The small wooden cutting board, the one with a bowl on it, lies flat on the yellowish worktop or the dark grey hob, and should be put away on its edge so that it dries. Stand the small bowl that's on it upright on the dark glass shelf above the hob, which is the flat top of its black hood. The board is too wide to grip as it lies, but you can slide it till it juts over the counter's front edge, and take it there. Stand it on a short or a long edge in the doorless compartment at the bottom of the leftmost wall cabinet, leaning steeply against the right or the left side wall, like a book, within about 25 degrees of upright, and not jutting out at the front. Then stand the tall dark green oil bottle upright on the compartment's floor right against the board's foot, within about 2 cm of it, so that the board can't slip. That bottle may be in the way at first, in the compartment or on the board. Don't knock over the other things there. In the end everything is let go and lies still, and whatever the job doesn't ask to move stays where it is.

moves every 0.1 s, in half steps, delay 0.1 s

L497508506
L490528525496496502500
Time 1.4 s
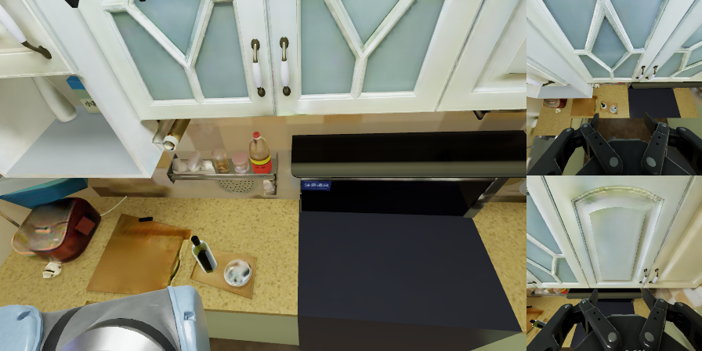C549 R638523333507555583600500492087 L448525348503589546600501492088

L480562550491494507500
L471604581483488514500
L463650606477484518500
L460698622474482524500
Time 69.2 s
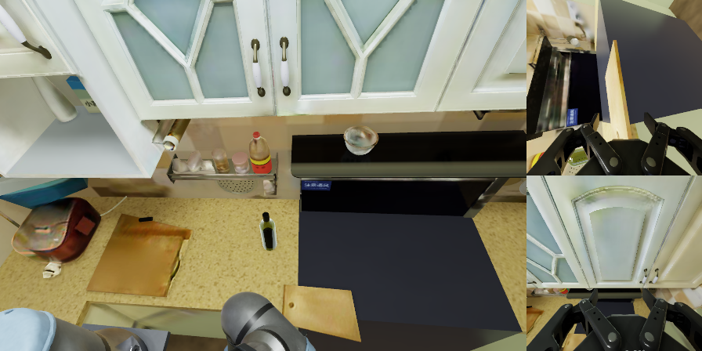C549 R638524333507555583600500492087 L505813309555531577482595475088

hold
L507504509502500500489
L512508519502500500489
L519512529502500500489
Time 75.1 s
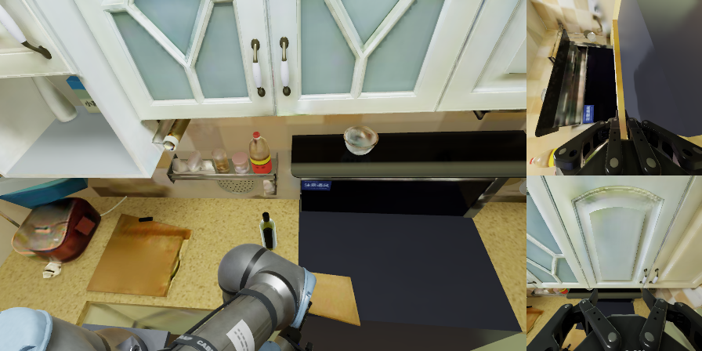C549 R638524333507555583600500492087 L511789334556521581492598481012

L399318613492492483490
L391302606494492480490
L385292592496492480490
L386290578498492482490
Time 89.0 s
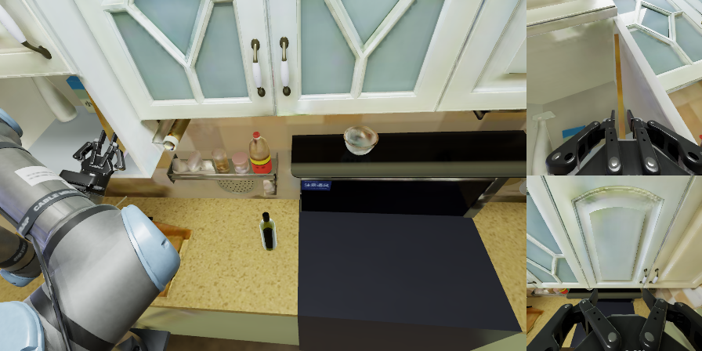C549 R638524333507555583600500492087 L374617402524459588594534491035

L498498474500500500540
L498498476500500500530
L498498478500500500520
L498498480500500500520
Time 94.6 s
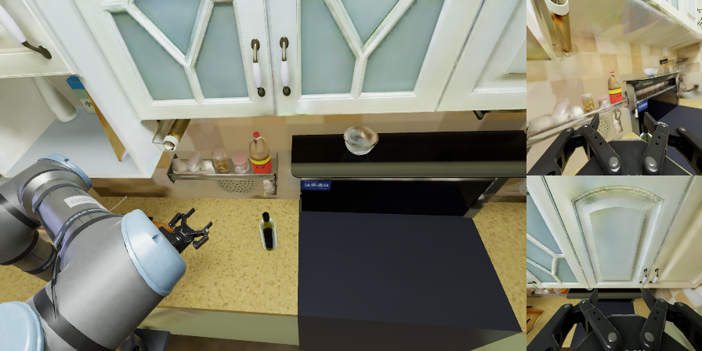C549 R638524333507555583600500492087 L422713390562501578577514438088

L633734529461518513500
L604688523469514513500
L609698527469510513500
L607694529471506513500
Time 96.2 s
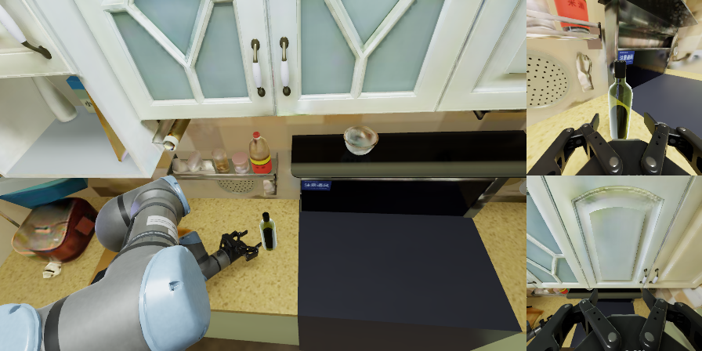C549 R638524333507555583600500492087 L459776399566534567571500430088

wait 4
L510506505
L517510515
L524514524
L527516530
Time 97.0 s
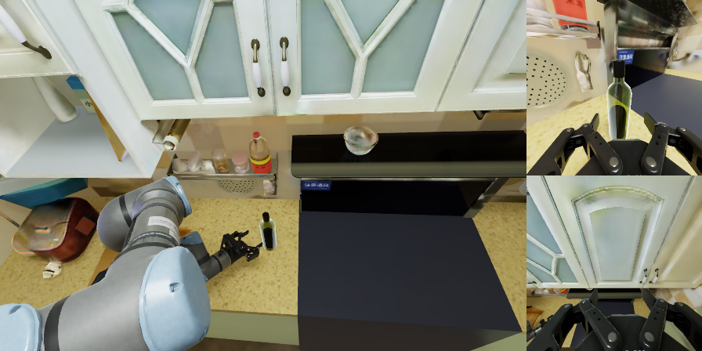C549 R638524333507555583600500492087 L460777399566534567571500429088

L529516532
L531516533
L524514528
L526514528
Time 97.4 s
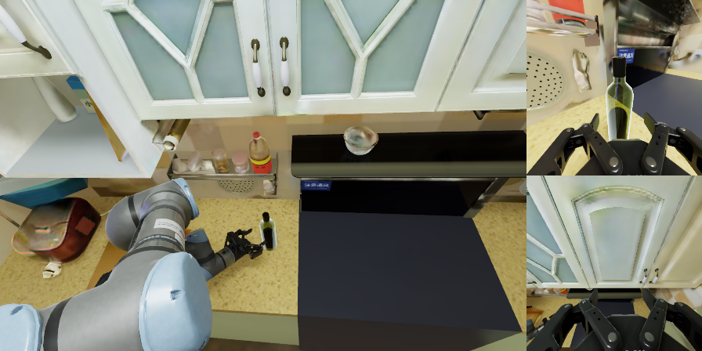C549 R638524333507555583600500492087 L464779403566534567571500429088

L527514530
L529516532
L529516534
L529516534
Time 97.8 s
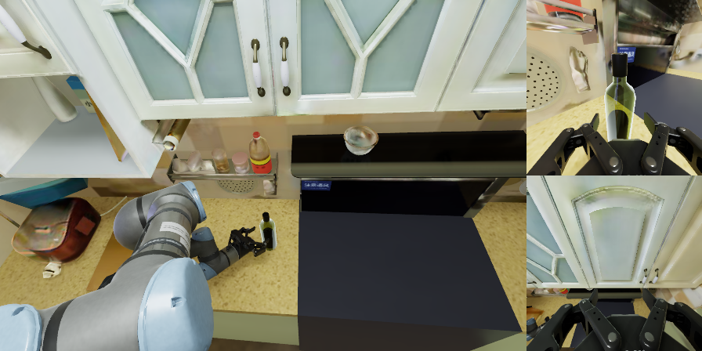C549 R638524333507555583600500492087 L467781406566534567571500429088

L529516532
L526514528
L522512524
L520510522
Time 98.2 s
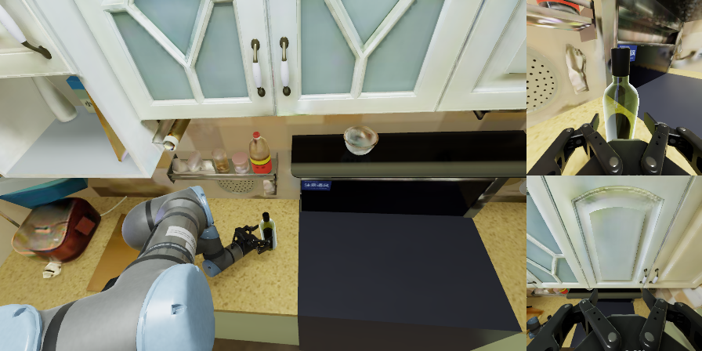C549 R638524333507555583600500492087 L470783410566534567571500429088

L514506517500500500460
L509502511500500500460
L505500508500500500460
L502500504
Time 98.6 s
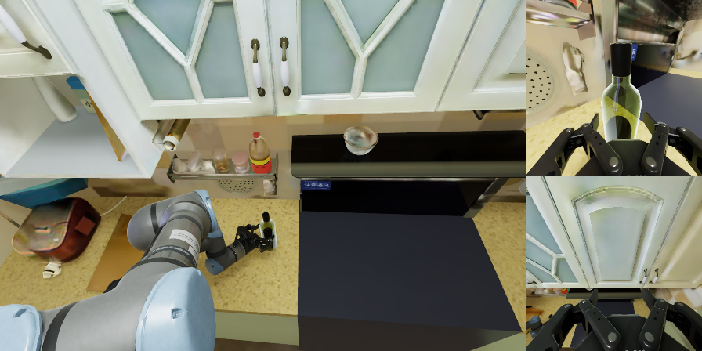C549 R638524333507555583600500492087 L472784412566534567571500429081

L500498502500500500460
L500498502500500500460
L500498502500500500460
L500498502500500500460
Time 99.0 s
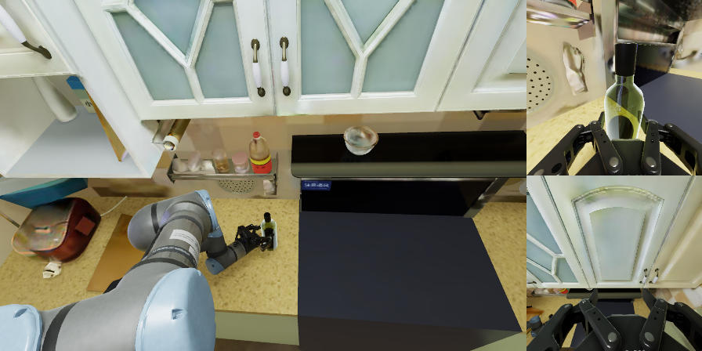C549 R638524333507555583600500492087 L473784412566534567571500429068

L498486502
L498474502
L498462502
L497452508
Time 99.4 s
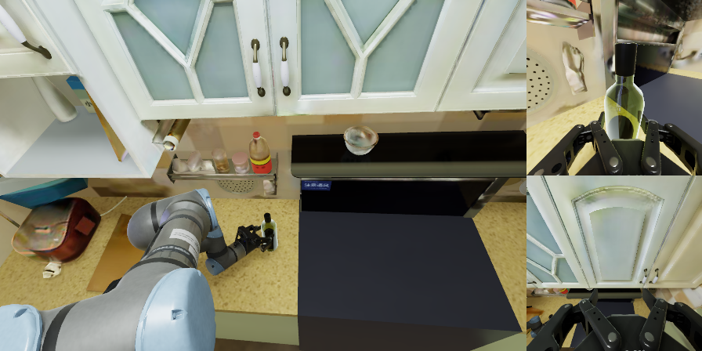C549 R638524333507555583600500492087 L473783411566534567571500430068

L497448508
L497452508
L499464506
L499474506
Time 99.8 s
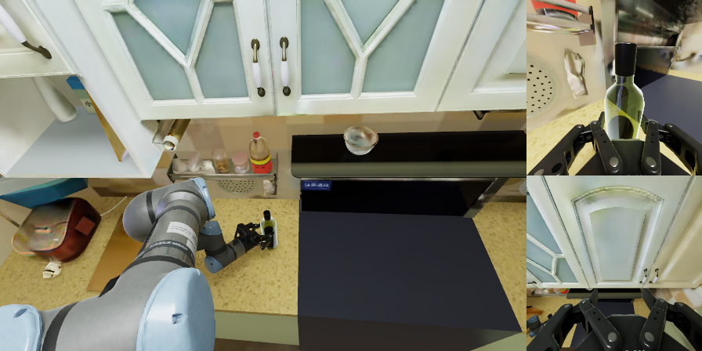C549 R638524333507555583600500492087 L473778411566534567571500430068

L499484506
L497488508
L497492508
L497492508
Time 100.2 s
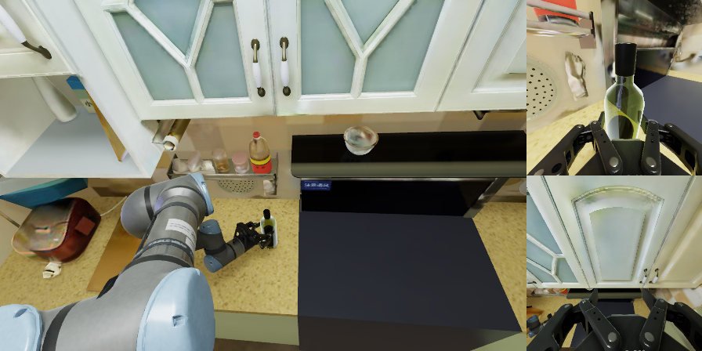C549 R638524333507555583600500492087 L473776411566534567571500430068

L497494508
L497494506
L499494506
L499494506
L499494506
L497494508
L497494508
L497494508
L499496506
L499496506
L499496506
L498496504
L498498504
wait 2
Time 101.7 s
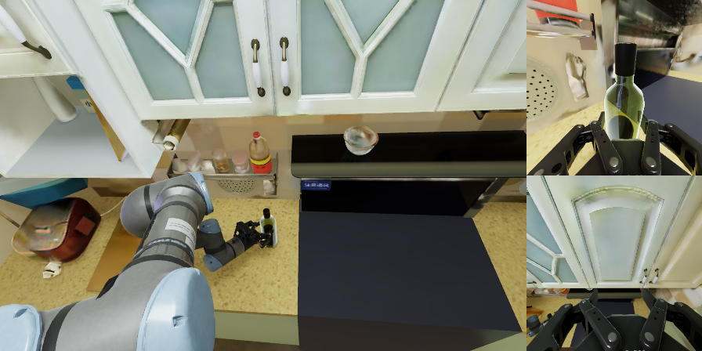C549 R638524333507555583600500492087 L473776412566534567571500429068

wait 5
L488498497498500502490
L457490490494496503490
L410476478490490505490
L356456462485484507490
L310428440481478508490
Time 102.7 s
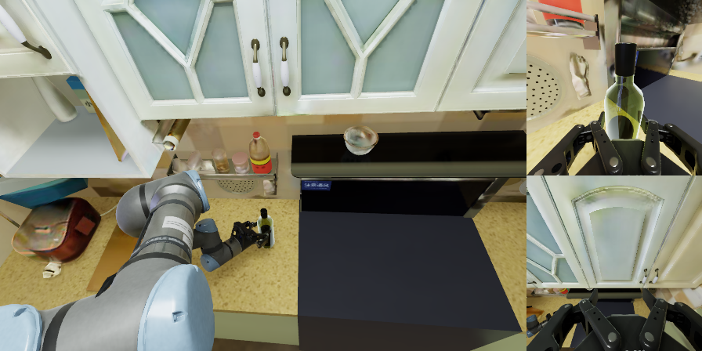C549 R638524333507555583600500492087 L468775411565536567572500431068

L278398415476474506490
L323410425480478504490
L317382405480476500490
L320352387482474496490
